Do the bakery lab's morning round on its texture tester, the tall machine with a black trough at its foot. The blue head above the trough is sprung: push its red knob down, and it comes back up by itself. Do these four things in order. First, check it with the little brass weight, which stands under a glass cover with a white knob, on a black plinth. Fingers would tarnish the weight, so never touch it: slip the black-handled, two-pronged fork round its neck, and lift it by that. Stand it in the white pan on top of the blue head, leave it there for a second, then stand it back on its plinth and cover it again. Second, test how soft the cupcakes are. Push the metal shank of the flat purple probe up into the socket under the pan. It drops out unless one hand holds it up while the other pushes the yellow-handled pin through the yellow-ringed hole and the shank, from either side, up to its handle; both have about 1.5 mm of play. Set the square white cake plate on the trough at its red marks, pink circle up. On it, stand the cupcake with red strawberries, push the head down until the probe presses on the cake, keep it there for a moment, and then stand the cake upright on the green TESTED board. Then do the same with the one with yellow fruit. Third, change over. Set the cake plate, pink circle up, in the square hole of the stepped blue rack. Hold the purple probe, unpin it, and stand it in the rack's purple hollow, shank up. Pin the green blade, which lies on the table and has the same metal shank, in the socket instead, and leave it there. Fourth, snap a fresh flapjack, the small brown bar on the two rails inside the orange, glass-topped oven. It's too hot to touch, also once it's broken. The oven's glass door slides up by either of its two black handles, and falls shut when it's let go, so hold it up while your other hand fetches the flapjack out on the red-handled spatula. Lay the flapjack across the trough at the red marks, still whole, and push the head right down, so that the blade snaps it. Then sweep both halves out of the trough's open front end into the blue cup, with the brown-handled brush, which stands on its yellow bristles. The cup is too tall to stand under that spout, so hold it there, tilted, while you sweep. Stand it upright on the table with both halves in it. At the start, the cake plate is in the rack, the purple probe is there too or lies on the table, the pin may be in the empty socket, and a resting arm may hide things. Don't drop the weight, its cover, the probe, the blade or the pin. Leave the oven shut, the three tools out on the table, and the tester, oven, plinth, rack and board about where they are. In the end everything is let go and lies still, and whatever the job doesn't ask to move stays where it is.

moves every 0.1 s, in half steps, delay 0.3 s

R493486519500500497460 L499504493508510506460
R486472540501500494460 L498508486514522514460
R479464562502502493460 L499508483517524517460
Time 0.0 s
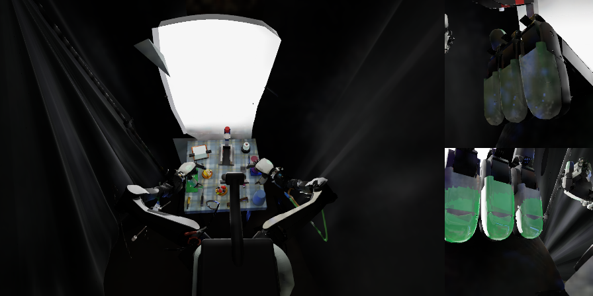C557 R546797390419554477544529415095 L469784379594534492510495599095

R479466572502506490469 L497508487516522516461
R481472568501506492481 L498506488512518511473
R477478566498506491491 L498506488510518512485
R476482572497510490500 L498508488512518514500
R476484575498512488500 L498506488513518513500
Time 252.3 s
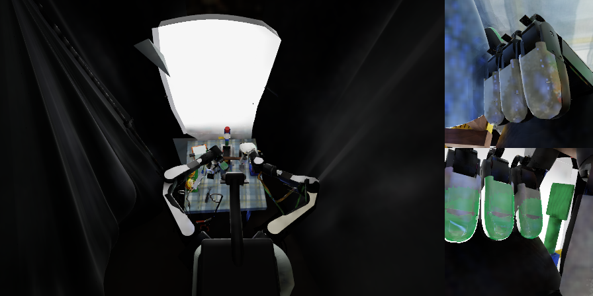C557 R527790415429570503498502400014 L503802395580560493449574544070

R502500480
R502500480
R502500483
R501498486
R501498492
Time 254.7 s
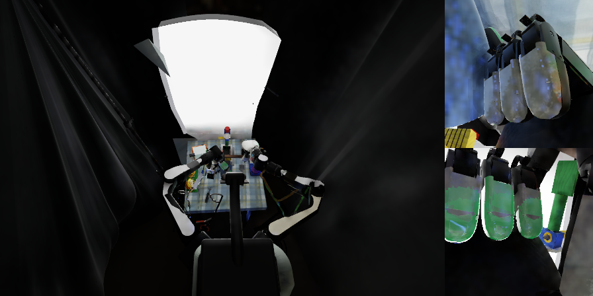C557 R531780414430571502499502400014 L503802395580560493449574544070

R541498499
R540498501
R533498502
R524498501
R521500500
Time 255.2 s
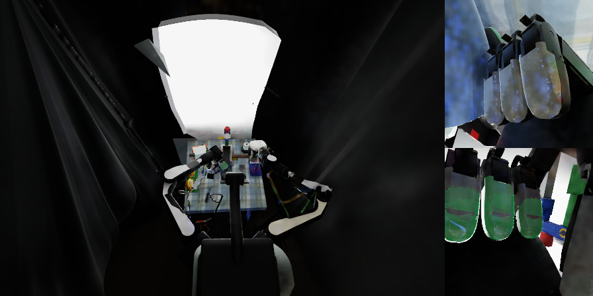C557 R542780413429571503498502400014 L503802395580560493449574544070

R521500500
R520500502
R521498503
R515500503
R510500502
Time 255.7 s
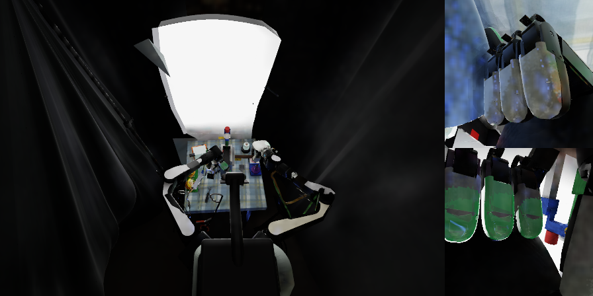C557 R546780413429571503498502400014 L503802395580560493449574544070

R506500501
hold
hold
hold
hold
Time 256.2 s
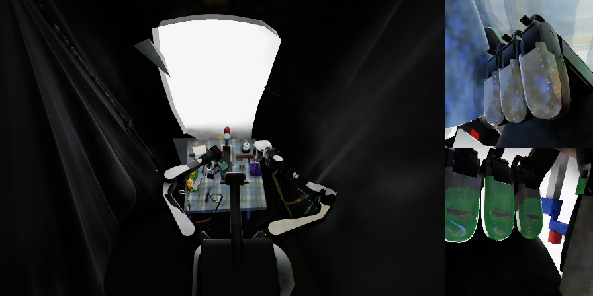C557 R548780413430571503498502400014 L503802395580560493449574544070

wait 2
R510488484501496502490 L498500486
R519474463501490504490 L497500471504500502490
R535466448505484506490 L496496467514502501490
R542462444509480511490 L496492470523502499490
R544472453509482508490 L495492478523502499490
R543488446510480502490 L495490478526504499490
R540502435512474498490 L496490480531504500490
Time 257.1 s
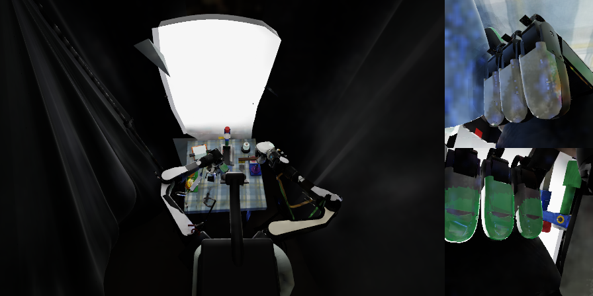C557 R552775405427569497510505401014 L503801391580560500447570549070

R524504451507482499490 L497492481521504500490
R514518454502490499490 L496496483518504500490
R508536447501486494490 L497494487521500500490
R499546436495482494490 L493494485524502501490
R490550441493482495490 L497494481524504501490
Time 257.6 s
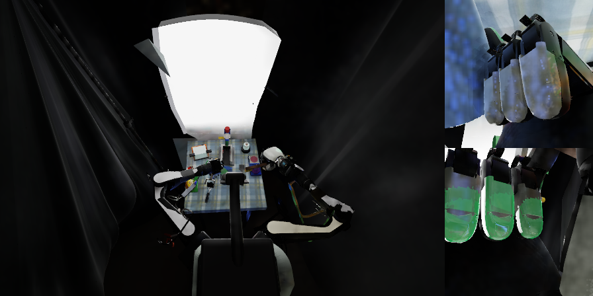C557 R561775395431572491526512404014 L503799388580559511448558562070

R486554446495484494490 L496494483524502501490
R476558447493486498490 L496494483524502501490
R479540460493490501490 L498496486514502501490
R471540465493492504490 L501496486514504501490
R463548465494492505490 L504492489521504500490
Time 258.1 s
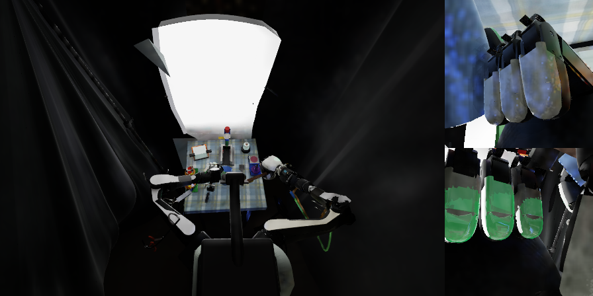C557 R560787382438576480539508408014 L502797386580554524448544574070

R461558460492492506490 L504490486524504501490
R465564461490492506490 L513496487527508498490
R473562471490494503490 L518498493531510500490
R483544483493496501490 L513500494521508500490
R491530492 L519502495523508499490
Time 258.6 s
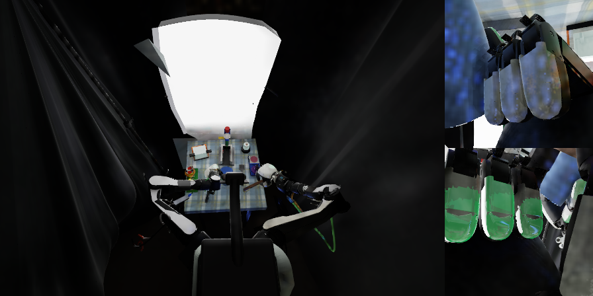C557 R555796376438574474544505410014 L503795385581550530450532580070

R493522498 L521502500529510497490
R497514500500500503522 L523506502536512499490
R497508497498500501522 L521512503536510499490
R497504497498500501517 L515520503524508498490
R497502497500500500511 L510526499513504500490
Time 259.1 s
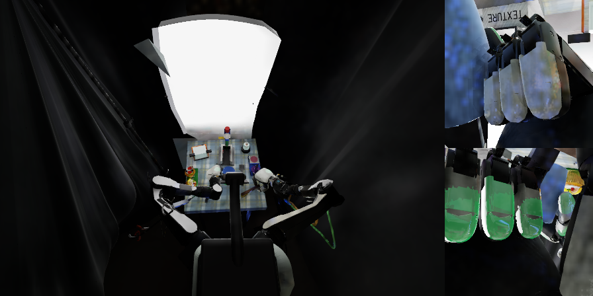C557 R552804373437572470546503411014 L507795386584540536456512589070

R499502498500500500508 L506524501507502499490
R497502497500500500507 L504518502506502501490
R499502498500500500506 L504514502
R499502498498500501505 L503512500
R499502498500500500505 L503512500
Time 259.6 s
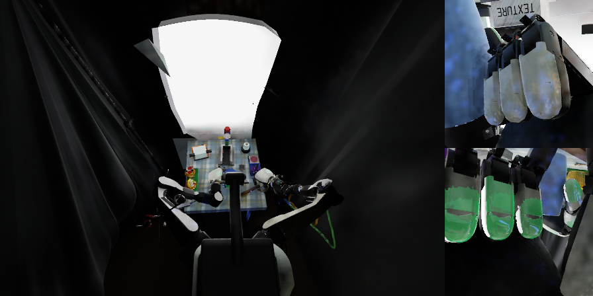C557 R552805373437572470545503411025 L510800385586534538460498592070

R499500498500500500505 L503514500
R500500500500500500505 L502510499502500499529
R501500502500500500505 L502504499502500499529
R501500502500500500505 L502502499500500500525
R500500500500500500505 L500502500500500500514
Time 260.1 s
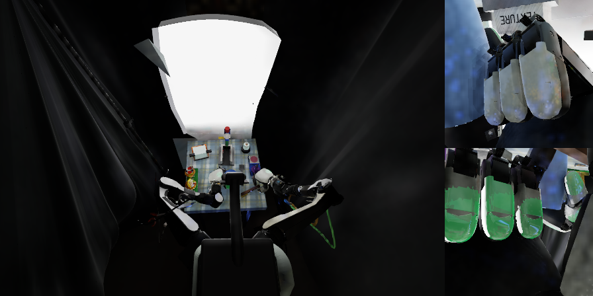C557 R552805373437572470545503411026 L510802386586533538461498592070

R499500498500500500505 L500500500500500500509
R500500500500500500505 L500500500500500500507
L499500498500500500506
L500500500500500500505
hold
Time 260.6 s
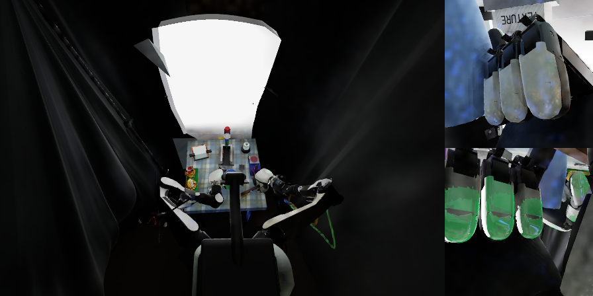C557 R552805373437572470545503411026 L510803386587533538461497592088

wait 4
R505480503 L492486494
R511462507 L485470489
R522448513 L476458486
R527442517 L471452490
R528444515 L467450491
R527446514 L465450490
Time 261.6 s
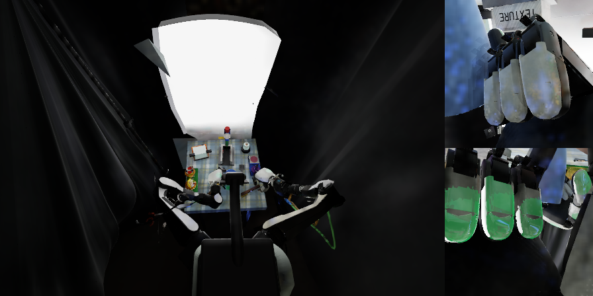C557 R553801373436570469546502411026 L508799384587533537461498592089

R520466509 L474462493
R512486505 L483474496
R504498502 L487484497
L491484495
L492484496
